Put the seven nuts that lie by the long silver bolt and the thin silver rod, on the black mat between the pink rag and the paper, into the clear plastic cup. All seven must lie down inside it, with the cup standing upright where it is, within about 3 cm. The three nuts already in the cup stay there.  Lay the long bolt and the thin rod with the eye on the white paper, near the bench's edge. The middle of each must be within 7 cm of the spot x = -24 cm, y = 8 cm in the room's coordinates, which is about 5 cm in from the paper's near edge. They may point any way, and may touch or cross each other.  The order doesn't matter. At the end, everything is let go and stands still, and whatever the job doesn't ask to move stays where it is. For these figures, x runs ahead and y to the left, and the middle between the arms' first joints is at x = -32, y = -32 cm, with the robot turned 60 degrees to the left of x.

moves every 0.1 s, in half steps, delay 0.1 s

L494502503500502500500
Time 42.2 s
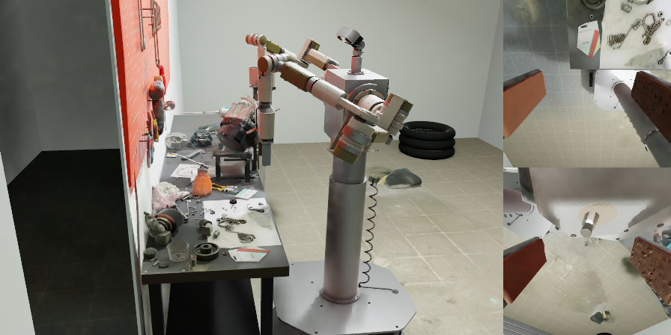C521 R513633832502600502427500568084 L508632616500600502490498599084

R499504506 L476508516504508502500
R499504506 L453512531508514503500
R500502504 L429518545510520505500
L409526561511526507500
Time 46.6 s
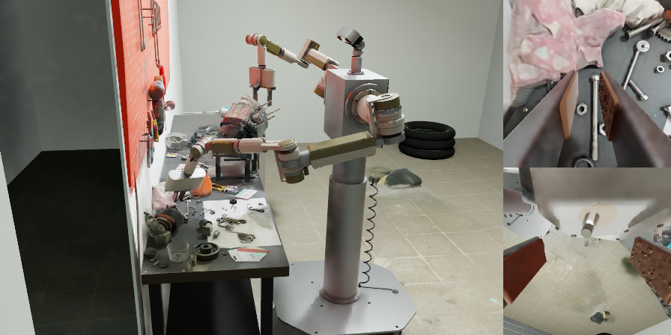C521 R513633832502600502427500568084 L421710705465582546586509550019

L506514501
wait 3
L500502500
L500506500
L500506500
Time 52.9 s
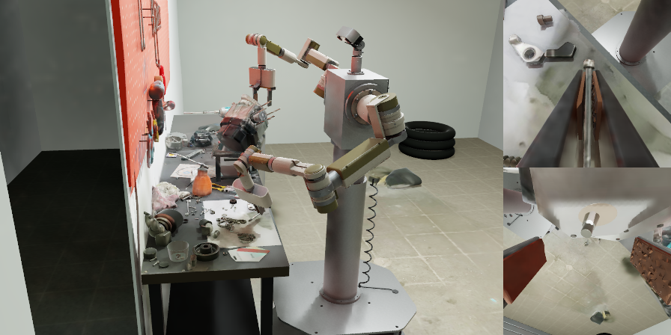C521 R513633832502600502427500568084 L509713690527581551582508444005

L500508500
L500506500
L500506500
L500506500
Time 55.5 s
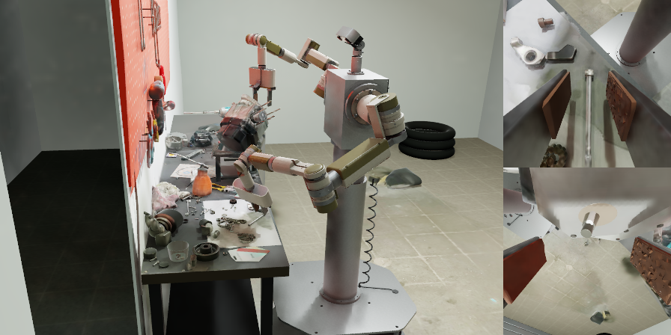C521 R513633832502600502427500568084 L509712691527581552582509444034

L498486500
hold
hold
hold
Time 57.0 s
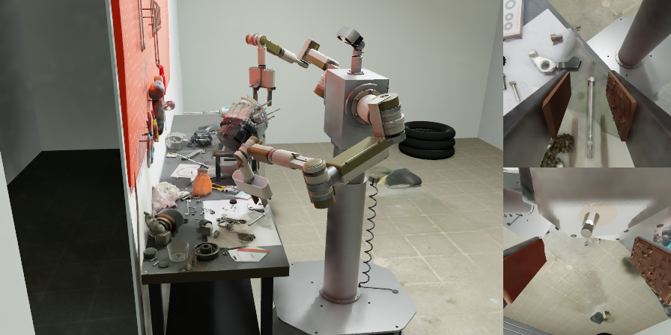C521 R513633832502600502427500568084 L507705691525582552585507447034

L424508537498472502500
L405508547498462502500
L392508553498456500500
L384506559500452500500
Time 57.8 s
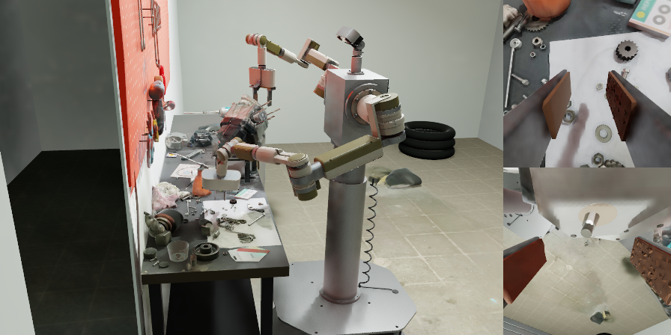C521 R513633832502600502427500568084 L458706714486580559599507514034

L395478564514454499500
L404476557514458501500
L420474552514464501500
L437474548516470500500
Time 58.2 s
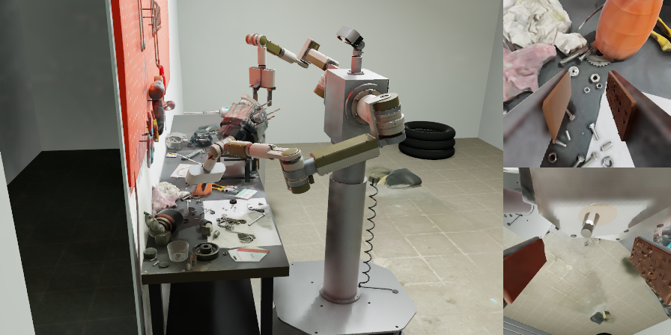C521 R513633832502600502427500568084 L437700726466573559588504547034

L450478537514478499500
L465482527508484501500
L482490516506490501500
L493496505
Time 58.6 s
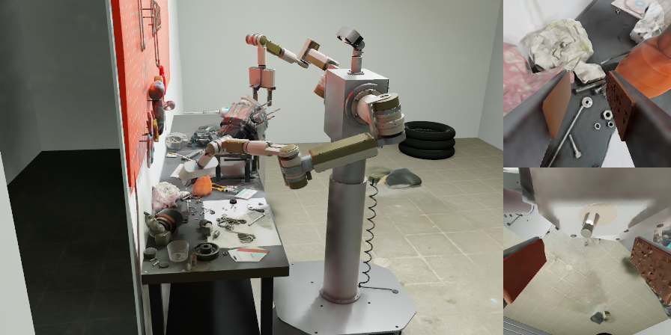C521 R513633832502600502427500568084 L428696732458568559581500558034

hold
hold
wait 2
L500502500498500500507
L500502500500500500507
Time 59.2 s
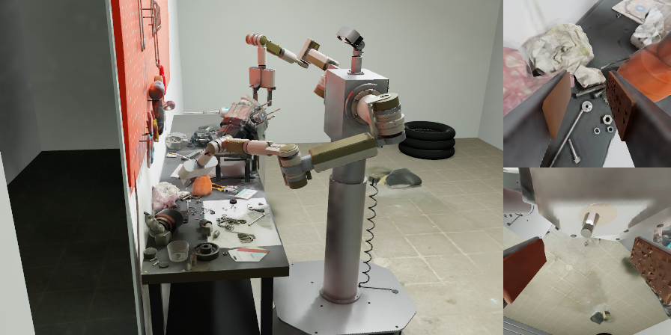C521 R513633832502600502427500568084 L428696732457568559581499559036

L500500500
hold
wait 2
L498524502498500498500
L494578501494500495500
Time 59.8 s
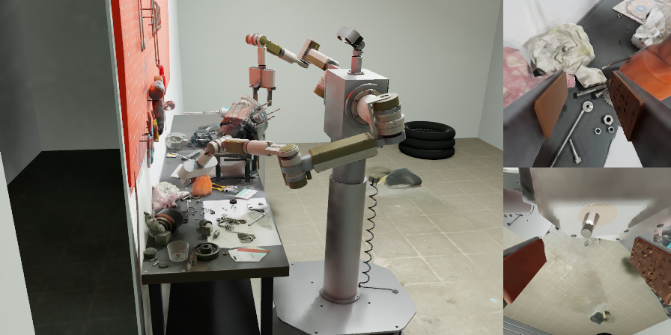C521 R513633832502600502427500568084 L427697732457568559581500559040

L496612500492500495500
L508592505494500495500
L506540505
L504506504
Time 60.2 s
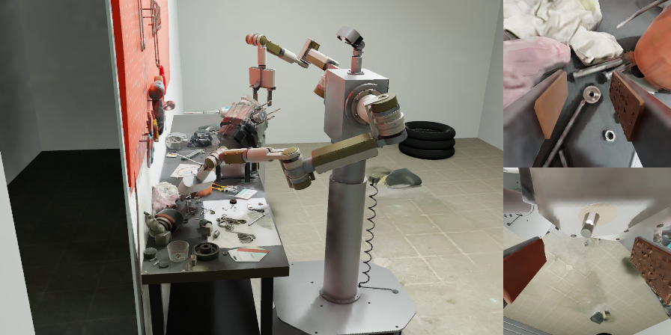C521 R513633832502600502427500568084 L428716732460572556581499559040

hold
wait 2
L500504500
L500506500
L500504500
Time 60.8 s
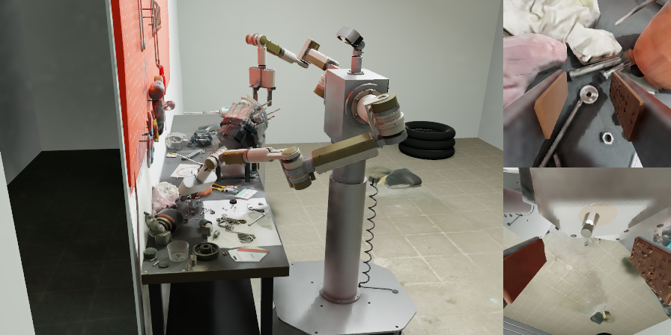C521 R513633832502600502427500568084 L427716732460572556581500559040

L500504500
L500504500
L500504502
L500504502
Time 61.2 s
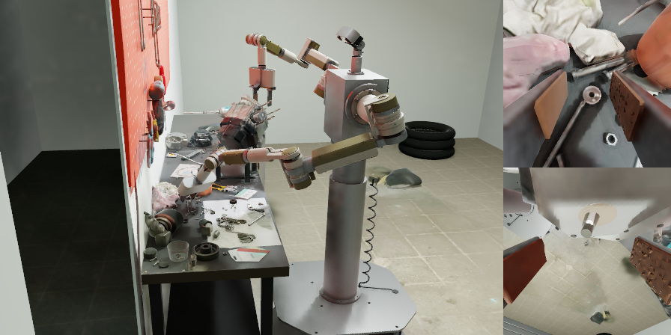C521 R513633832502600502427500568084 L427716732459572556581500559040

L502504500
L500506500
L500506500
L500504500
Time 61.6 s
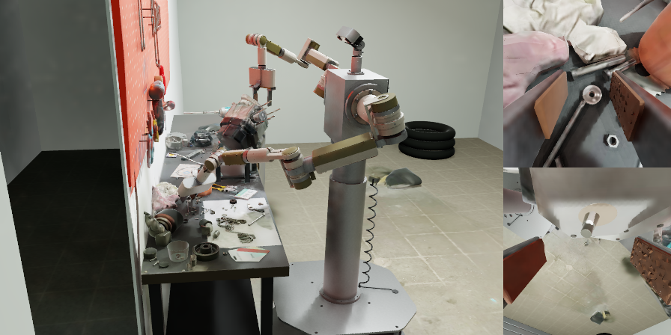C521 R513633832502600502427500568084 L427717732459572556581500559040

hold
hold
hold
hold
L500502500500500500472
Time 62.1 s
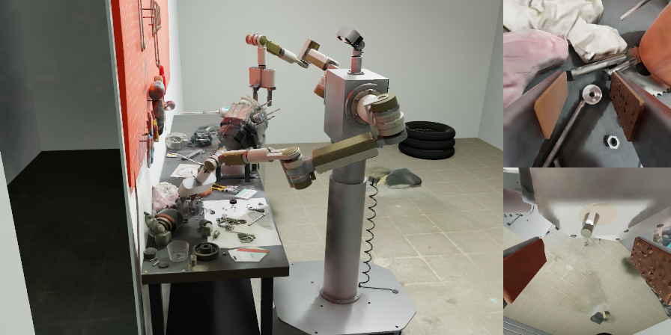C521 R513633832502600502427500568084 L427717732459572556581500559040

L500502500500500500472
L500502500500500500490
L500500500500500500494
L500500500500500500494
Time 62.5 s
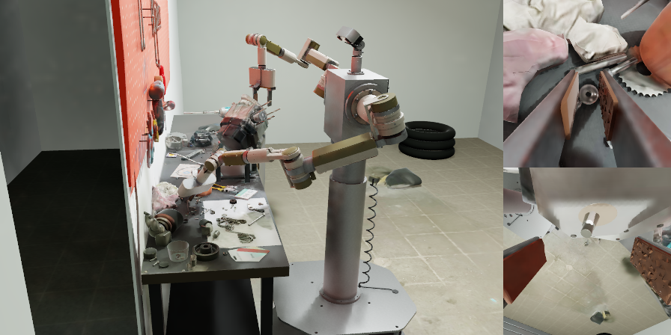C521 R513633832502600502427500568084 L427718732459572556581500559018

L500502500500500500494
L498476502500500500504
L498420504
L498382498
L499402492
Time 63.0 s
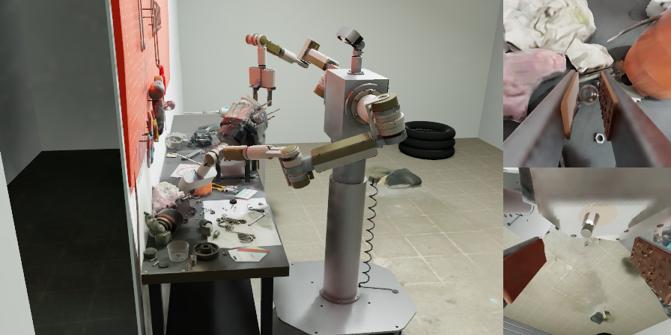C521 R513633832502600502427500568084 L428708733460572557581498559018

L495456491
L496492496
hold
hold
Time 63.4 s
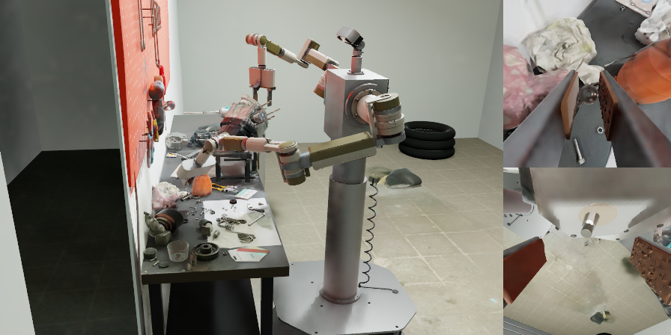C521 R513633832502600502427500568084 L427697732459572556581500559018

hold
L504502496500502500500
L514508483498508500500
L528514465494514497500
L543518448492518495500
L559520438490526497500
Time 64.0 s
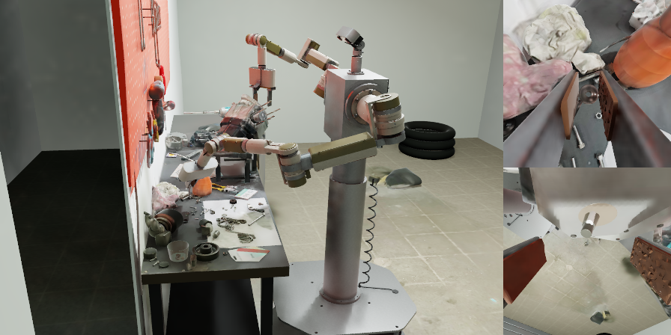C521 R513633832502600502427500568084 L434701726466575557587500550018

L574522427490532497500
L589518418492536495500
L604514410494540495500
L618506409496542496500
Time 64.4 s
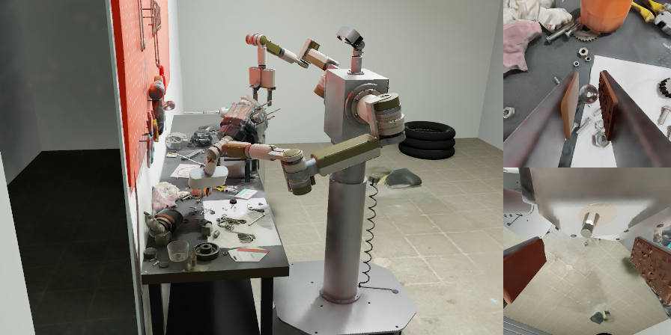C521 R513633832502600502427500568084 L451704712483579559596501527018

L629498413499544494500
L635490415502544496500
L635482417506544499500
L636478427508542497500
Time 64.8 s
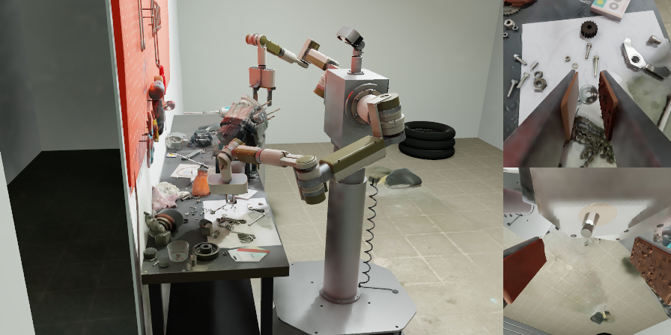C521 R513633832502600502427500568084 L485703693510578562599498486018

L625476434510538497500
L614472447510534499500
L593474457510526499500
L567480469508518499500
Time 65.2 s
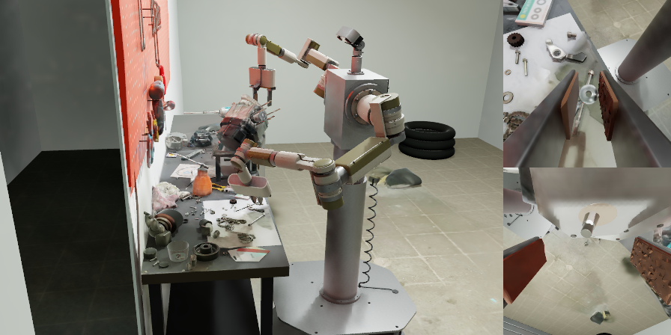C521 R513633832502600502427500568084 L510697682528573563592499460018

L538490482504510500500
L513496493
hold
hold
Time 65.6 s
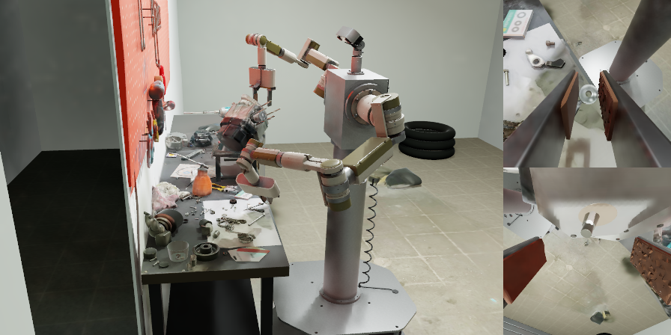C521 R513633832502600502427500568084 L515696679531572563590500456018

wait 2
L498540500
L498616500
L504630500
L508564501
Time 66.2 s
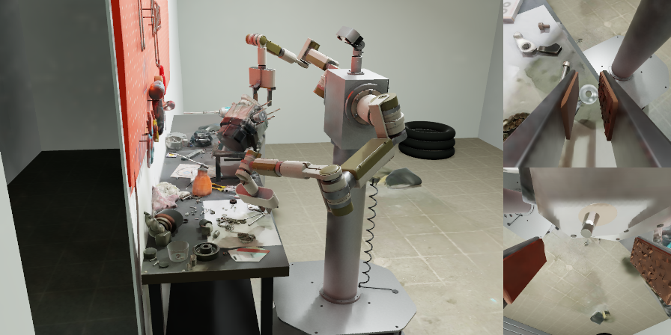C521 R513633832502600502427500568084 L515714679531572562590500456018

L504514500
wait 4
L500504500
L500506500
L500504500
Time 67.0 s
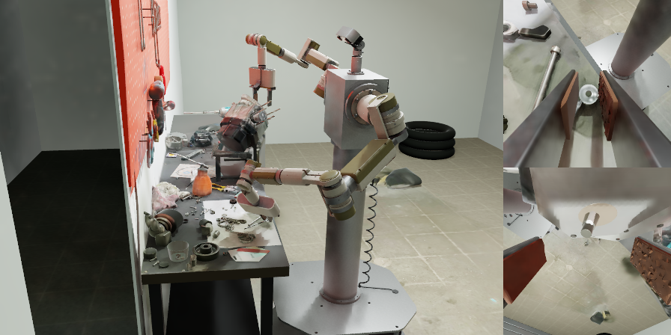C521 R513633832502600502427500568084 L515715679531572562590500456018

L500504500
L500504500
L500504500
L500504500
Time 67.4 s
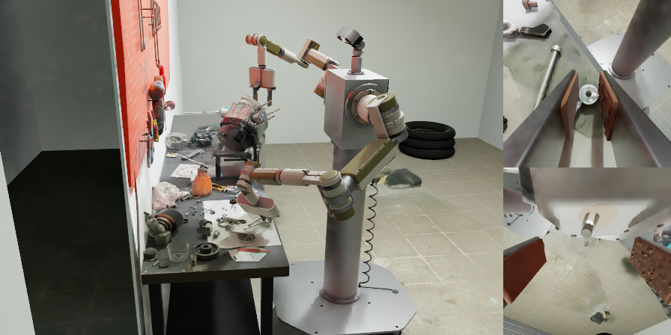C521 R513633832502600502427500568084 L515716679531572562590500456018

L500506500
L500506500
hold
hold
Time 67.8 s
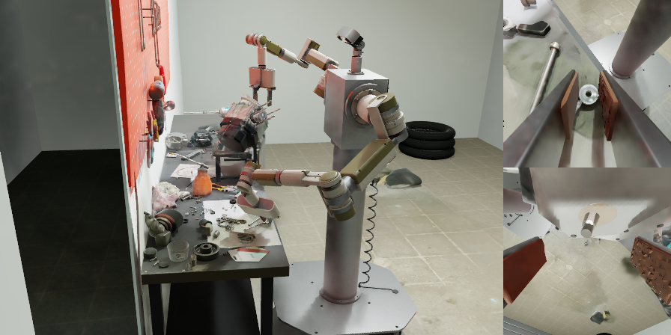C521 R513633832502600502427500568084 L515717679531572562590500456018

hold
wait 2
L500498500500500500514
L500498500500500500511
L500486500
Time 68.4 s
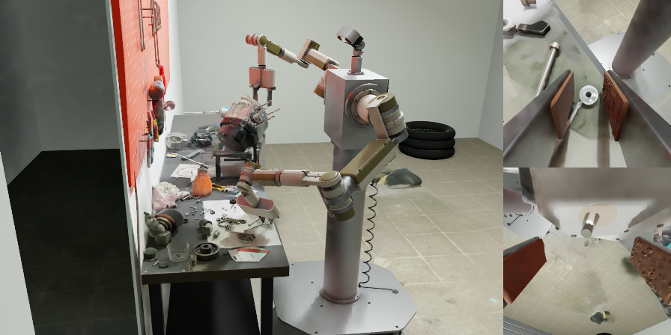C521 R513633832502600502427500568084 L515717679531572562590500456030

L500474500
L500472500
L500472500
L500472500
